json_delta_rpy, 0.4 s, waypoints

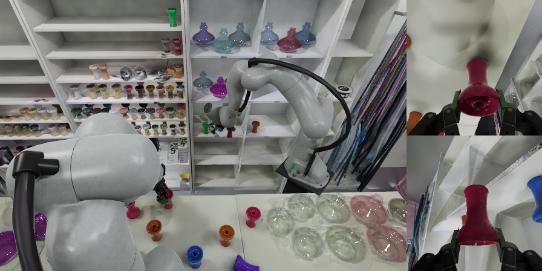R 546 -595 116, -9 -64 -77, 99 -15 1, 55. L 317 157 290, -15 -27 -95, 84 -54 1, 55. Camera -206 473 1136, 53 -55 -65, -72 -69 0

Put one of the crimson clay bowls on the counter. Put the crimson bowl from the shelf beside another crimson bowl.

{"right": {"position": {"x": -0.6, "y": 0.4, "z": 0.7}, "rotation": {"roll": -0.3, "pitch": 0.4, "yaw": 0.5}, "grip": 0.17}, "left": {"position": {"x": -2.3, "y": 0.1, "z": -5.4}, "rotation": {"roll": -0.3, "pitch": -1.2, "yaw": -1.0}, "grip": 0.17}}
